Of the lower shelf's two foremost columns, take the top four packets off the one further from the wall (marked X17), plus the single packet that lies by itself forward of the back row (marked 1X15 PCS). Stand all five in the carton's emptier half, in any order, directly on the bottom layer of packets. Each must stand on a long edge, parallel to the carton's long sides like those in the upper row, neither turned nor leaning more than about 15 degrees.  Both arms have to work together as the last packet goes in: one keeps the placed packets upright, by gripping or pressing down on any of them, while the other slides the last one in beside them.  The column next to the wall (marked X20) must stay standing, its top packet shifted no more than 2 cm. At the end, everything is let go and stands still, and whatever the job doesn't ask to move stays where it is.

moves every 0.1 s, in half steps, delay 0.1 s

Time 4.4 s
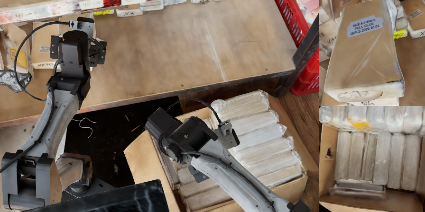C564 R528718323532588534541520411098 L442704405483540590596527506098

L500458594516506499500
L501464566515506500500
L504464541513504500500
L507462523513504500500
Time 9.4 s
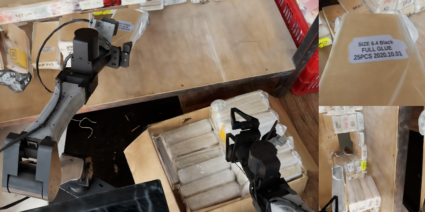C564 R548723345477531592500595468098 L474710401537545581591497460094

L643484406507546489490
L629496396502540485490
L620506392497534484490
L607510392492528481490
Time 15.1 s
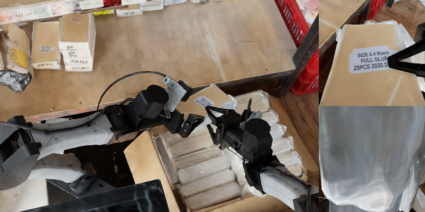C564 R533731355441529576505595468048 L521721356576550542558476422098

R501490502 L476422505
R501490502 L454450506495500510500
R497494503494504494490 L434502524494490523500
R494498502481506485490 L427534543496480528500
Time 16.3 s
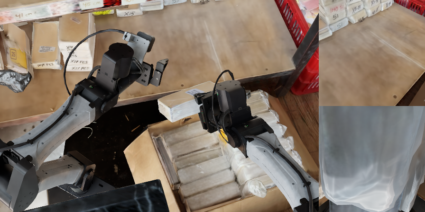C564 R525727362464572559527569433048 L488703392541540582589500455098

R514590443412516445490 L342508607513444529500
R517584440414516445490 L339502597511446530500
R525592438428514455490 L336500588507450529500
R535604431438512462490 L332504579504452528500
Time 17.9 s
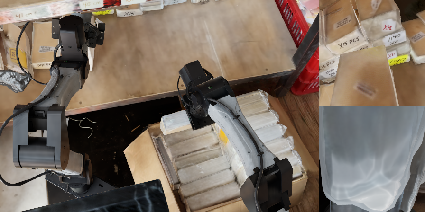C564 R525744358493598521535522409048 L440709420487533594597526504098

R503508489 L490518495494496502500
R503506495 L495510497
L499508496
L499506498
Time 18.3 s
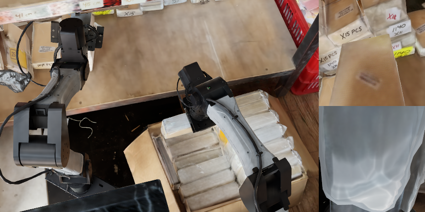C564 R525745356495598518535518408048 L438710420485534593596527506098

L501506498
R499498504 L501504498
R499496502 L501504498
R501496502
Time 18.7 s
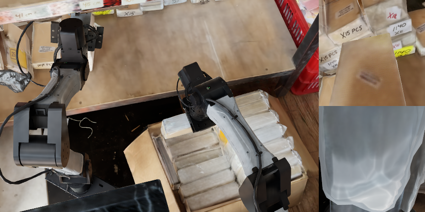C564 R525746356495598518535519408048 L438711420485535593596527506098

hold
hold
hold
hold
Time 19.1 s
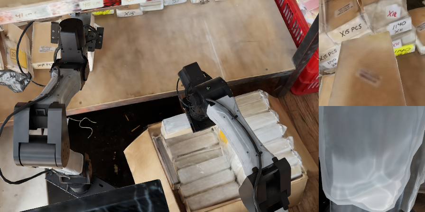C564 R525746356495598518535519408048 L438711420485535592596527506098

hold
R499522504 L492510502
R498546507498500499490 L485524505500498500500
R497580509495500497490 L485534507
R494600514493500498490 L495534510
R495620516491500497490 L495514510508502500500
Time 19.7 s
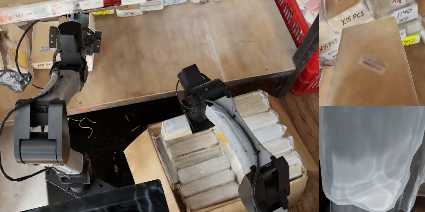C564 R525750357495598517535517408048 L435717419482539590596527507098

R496628514488500495490 L491494511512504498500
R497606511493500498490 L483480512513504500500
R496570514 L483480512512506498500
R494542514 L488492510510506486500
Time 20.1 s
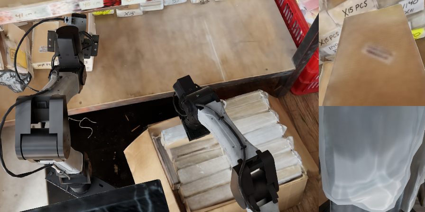C564 R525770357499600510536510407048 L433720419482539590596527507098

R495540512 L486500510512504471500
R497534505 L495518510512502459500
R500526500 L505532511514500450500
R503522495 L511522509511500461500
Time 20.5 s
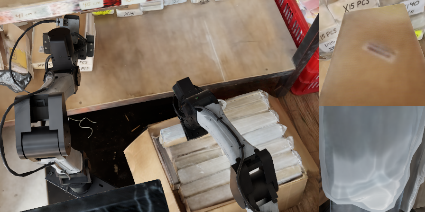C564 R524773359497599513535514407048 L430723419487539591599516507098

R502522493 L511502509511502474500
R503518495496498499514 L510478514514504483472
R502514493496498499509 L510480512511504488472
R502512493496498499507 L509464510512504490477
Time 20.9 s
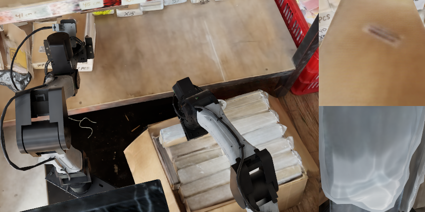C564 R523773360496599515535515408054 L430727418490540591600505509094

R504514486493498498500 L509446508510504493477
R509492481491498499500 L511428501510504493478
R509470476493498498500 L511410496511504495490
R511438474 L541412492511514495490
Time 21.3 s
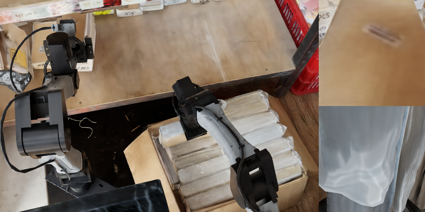C564 R523773361495599516535517408057 L431726416491543590600503508094

R510404470496498499500 L570416491515524495490
R527370458512502507505 L619416485520542496490
R539342448531504512505 L660418476522556495490
R550346445550506520511 L684420465524566495490
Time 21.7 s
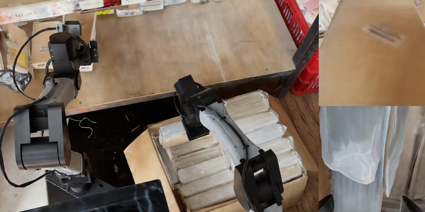C564 R527762352496599515535515408061 L443724412504547588600500495094

R542358479571510528508 L686424460524568495490
R542390493578512530511 L678428454524566495490
R546408499580514530508 L674432447521562494490
R548406500581516532512 L664440429516556491490
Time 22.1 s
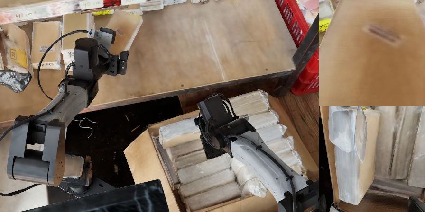C564 R534746343487591540530542415074 L467724404530547583594497467094

R548390500585516533508 L658446414511550488490
R547376502588516534512 L645454401506544486490
R548372500588514534508 L637460395499538484490
R545378511586514534511 L624466391496532480490
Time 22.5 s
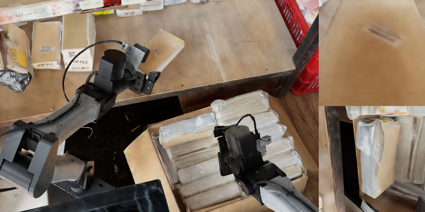C564 R544735335479566572516575436091 L495726386556552565578493438094

R544386522583514533507 L615468390494528481490
R521414554564510524500 L605470386492526480490
R500438575545506518500 L603468387491524478490
R491452566531504512500 L586462407493518477490
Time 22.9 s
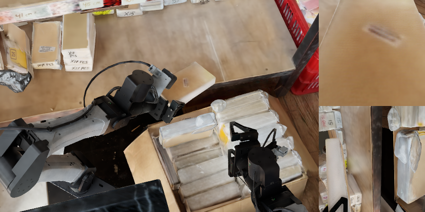C564 R549727339477541588504591459097 L512731364568558545564483425094

R493464546521502508500 L574456427497512476490
R500458527519502507500 L549450468501502477490
R501460523516502505500 L531450499506496479490
R501468518512502505500 L521448514509494481490
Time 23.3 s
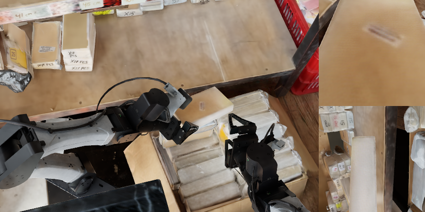C564 R547727342477537590503593462097 L519732352573559535557477421094

R501470518512502505500 L520448517511494482490
R503476516509502503500 L522450516511496482490
R501486510 L522448516513496481490
R501496504 L521450514513498481490
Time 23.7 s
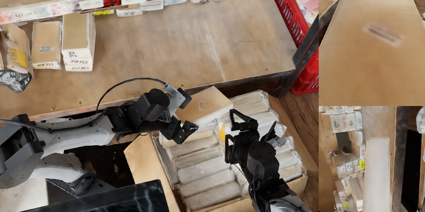C564 R548723345477532592500595467097 L518732353572559536559476423094

L521450513512498484490
L518456511510500484490
L515462508509500487490
L514466506507502489490
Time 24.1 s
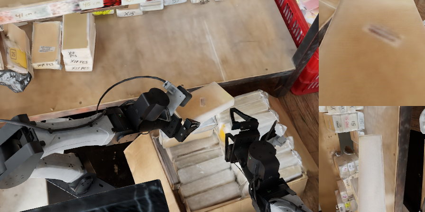C564 R548723345477531592500595468097 L520729354574555539559476423094

L509472503504502493490
L507480502
L504486501
L504494499
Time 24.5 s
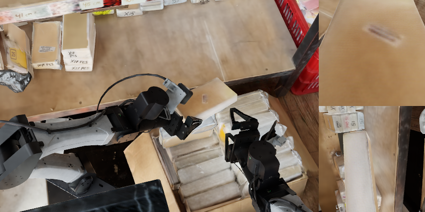C564 R548723345477531592500595468097 L521726355576552540558476422094

hold
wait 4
L499504498
R485500511500486500500 L499504498
R471498521501474502500 L499504498
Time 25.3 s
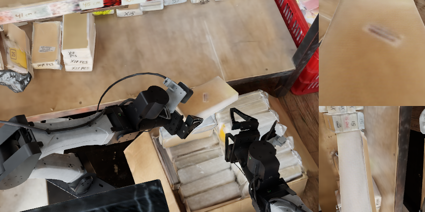C564 R548723345477531592500595468097 L521725355576551540558476422094

R446494542504454505500 L499504496
R421488549506438506500 L499504496
R415492551508440506500 L499504496
R417494544508448506500 L499504498
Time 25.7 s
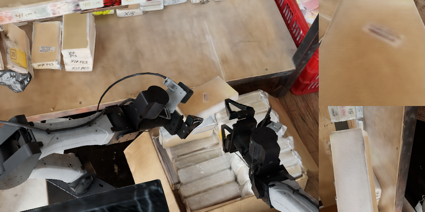C564 R542724355461531586502594467097 L521725355576551540558476422094

R439494521507462504500 L499504498
R459492504507474502500 L499504498
R477488492508482500483 L499504498
R483486493508486500483 L498504499
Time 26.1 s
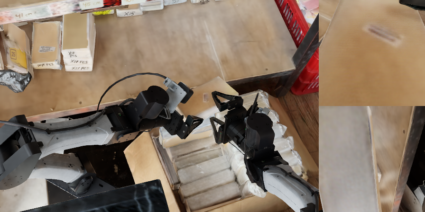C564 R537725358450530581503594467090 L521725355576551540558475422094

R486488494508488498490
R486488496508490498500
R489490497506492498500
R493492498504494499500
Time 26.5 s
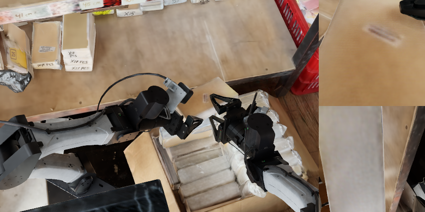C564 R535724357448529580505595469081 L521726355576552540558475422094

R495494497502496499460
R499496498502498499460
R500496500500500500460
R502496499501500502475
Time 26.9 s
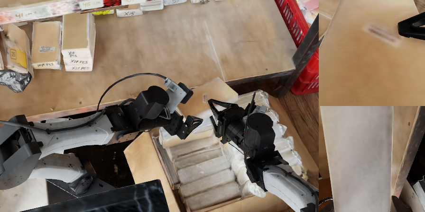C564 R535724357446528579506595470038 L521726355576552540558475422094

R502496499501502502479
R502496499501502502479
R502498499501502502479 L500500500500500500514
L500500500500500500506
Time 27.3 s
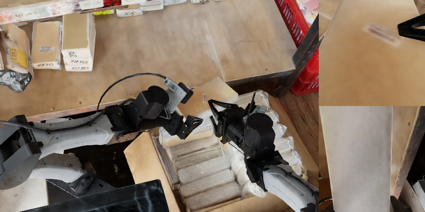C564 R535724357446528579506595470038 L521726355576552540558475422094

L500500500500500500505
R502494501 L495516497
R500494500 L493522496498500507500
R500494500 L494522495498500507500
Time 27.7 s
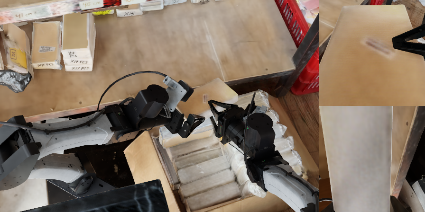C564 R535724357446529579506595469038 L522723355577549541557475422098

R500494500 L494500500497500505500
R500494500 L495480504497500505500
R500492500 L489458505497500505500
R500494500 L485436505
L472424504
L463430501497502505500
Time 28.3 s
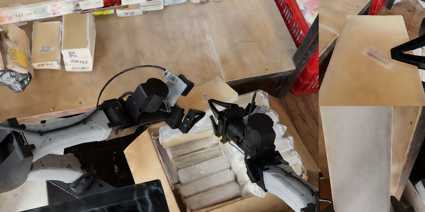C564 R535723357446527579504595470038 L521712357578547542557475422098

R496508495489500491490 L447472518498492513500
R493508492478502484490 L433520539497482524500
R488510487463502474490 L410554574497466532500
R483498486457504469490 L393556602504456534500
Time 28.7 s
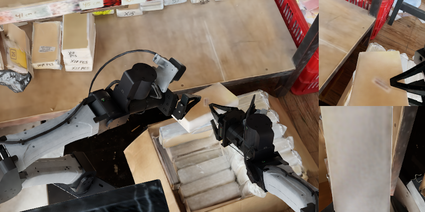C564 R536731356450541576509590457038 L514704364575545549562478425098

R476484482454502466490 L380548620511446534500
R479488473449502463490 L375544626513442536500
R487504464442504459490 L371546625513442536500
R493526458437504457490 L367540626513442536500
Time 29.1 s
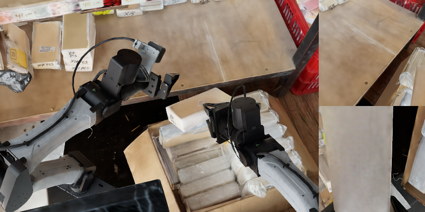C564 R532727356457560568519579442038 L499706380556547568580490441098

R496554451428506455490 L359532620514442533500
R500572439421506453490 L355528615514444531500
R504572432418508452490 L347522603511448530500
R507560427418508452490 L341520595509450529500
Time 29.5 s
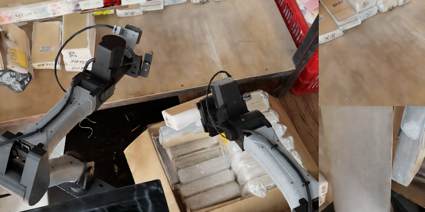C564 R527730355473584547532554422038 L476710400525547585595506468098

R510558424421510453490 L337516583507452529500
R514564416420510451490 L337514577504456528500
R524582415431508458490 L341522569502458527500
R533592415441508466490 L342530565499460525500
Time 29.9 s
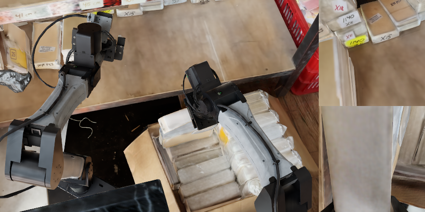C564 R522737357486595527536530412038 L451711413499544590598518492098

R541570416454506472490 L390556544498472520500
R535538431466506479490 L434574524498482513500
R529520443474504483490 L473562506496490507500
R527518446474504485490 L484556495494492506500
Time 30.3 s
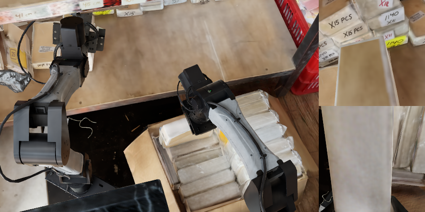C564 R524743352492598518536519409038 L440716420489541590597524501098

R525516446474504485490 L483546491491492505500
R524516449476504484490 L482546489489492504500
R524516449477502486490 L483552486487492504500
R519514454479502487490 L483556484484492503500
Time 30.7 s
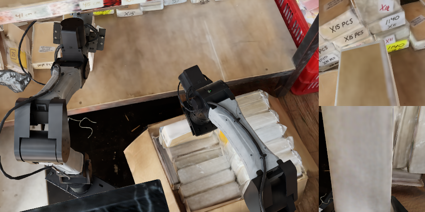C564 R526744351494599515535516408038 L439715421488539591597525502098

R516512462483500491490 L485550486486492502500
R515510466485500492490 L489534491490494501500
R513508473488500493490 L492516494494496502500
R511504482490500495490 L494508495
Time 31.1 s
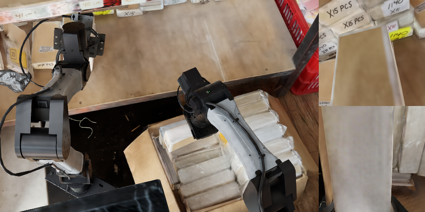C564 R527745348497599510535511407038 L438720419485543589596526503098

R507504488493500496490 L497506497
R505502494 L499506496
R501494502 L501506498
R497488505 L501506498
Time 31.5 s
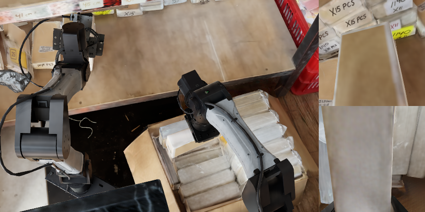C564 R528746345500600505536505407038 L437721419484543589596527504098

R498488507 L501504498
R497492505 L501504498
R499494502
hold
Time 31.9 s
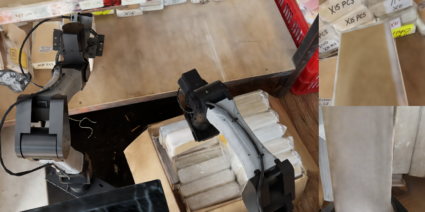C564 R527745346499600507536507407038 L437721419484544588596527504098

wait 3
R501526502 L499512509
R499550502 L495526518500498500500
R498584507 L493538519
R494598514 L496536516
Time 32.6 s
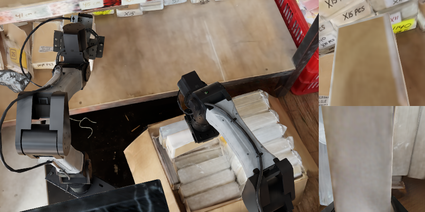C564 R528751344501600504536503407038 L437727420484548586596527503098

R489600524510500505490 L489512512510498499500
R488604529510500505490 L485492513512500498500
R489596526510500505490 L477480513515500500500
R491582524507500504490 L477478513512502498500
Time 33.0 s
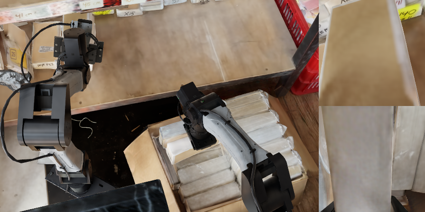C564 R528765345500600505536504407038 L433731419481548585596527506098

R493568519507500504490 L486492510512504484500
R493560517505500503490 L491502511512504471500
R495546512 L495518512512502459500
R499534509 L502532512512500450500
